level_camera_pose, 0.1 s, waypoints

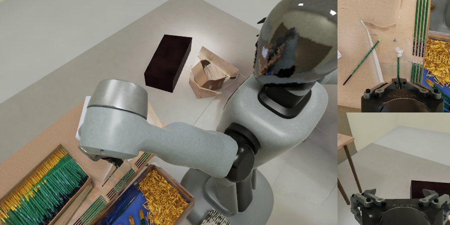R 461 751 957, -79 57 20, 24 -1 97, 101. L -213 899 280, 1 100 1, 83 0 -56, 3. Camera 1163, 0 86 52, 100 0 0
R615688489421557520524499597101 L447725320501600501583500444003

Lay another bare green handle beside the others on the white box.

L443721328501600500587500450000
